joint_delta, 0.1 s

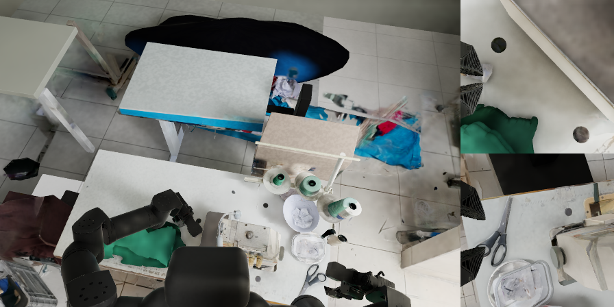R joints 60 -31 -38 -130 20 11 73, 138 -401 214, 11 29 -95, 94 -35 0, 36. L joints -49 37 -89 -81 -34 4 -60, 378 162 44, -1 1 -100, -64 77 1, 10. Camera 31 -49 1401, 46 2 -89, 4 -100 0

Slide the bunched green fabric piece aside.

R500500500500500500500499 L500530524437524567458499
